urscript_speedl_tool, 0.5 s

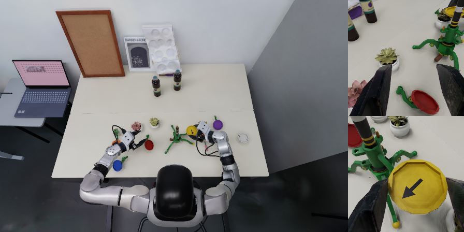R 108 921 362, -77 49 41, 48 2 88, 62. L -162 876 318, 73 31 61, 63 5 -78, 49. Camera 1030, 0 90 44, 100 -1 0

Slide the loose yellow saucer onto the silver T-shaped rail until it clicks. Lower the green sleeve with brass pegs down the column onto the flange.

speedl(in_tool([-0.003, 0.001, 0.001, 0.00, 0.00, 0.00]), a=5) # right
rq_move(191) # right
speedl(in_tool([0.000, 0.000, 0.000, 0.00, 0.00, 0.00]), a=5) # left
rq_move(101) # left
